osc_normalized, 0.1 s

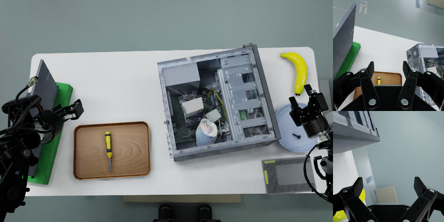R 550 -370 198, 95 30 -10, 17 -24 95, 88. L 457 357 373, 61 -15 -77, 10 -96 27, 63. Camera 211 45 1252, 25 3 -97, 0 -100 -3

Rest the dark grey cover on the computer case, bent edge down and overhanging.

[0.000, 0.000, 0.000, 0.000, 0.000, 0.000, -1.00, -0.016, 0.086, 0.028, 0.062, -0.041, -0.067, -0.45]
